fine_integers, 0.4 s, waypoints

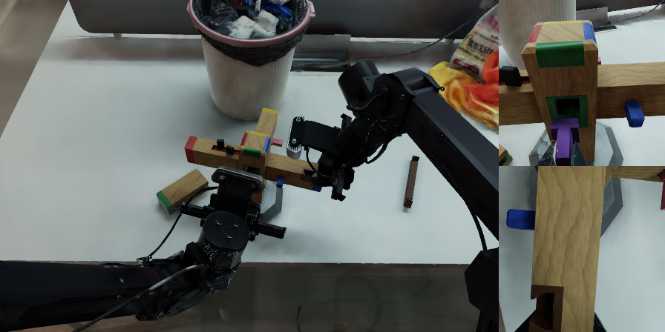R 400 -104 141, 7 35 -93, 98 -19 0, 32. L 354 32 147, 94 -19 -28, -20 -98 -1, 9. Camera -2 12 716, 58 2 -81, 6 -100 2
40010,-10385,14116,-22223,-18287,-4100,3177,35432,3176,14715,24128,-2529,18078,852

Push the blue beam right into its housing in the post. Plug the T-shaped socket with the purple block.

40007,-10389,14088,-22211,-18293,-4108,1802,36213,2875,15054,23800,-2375,18368,0
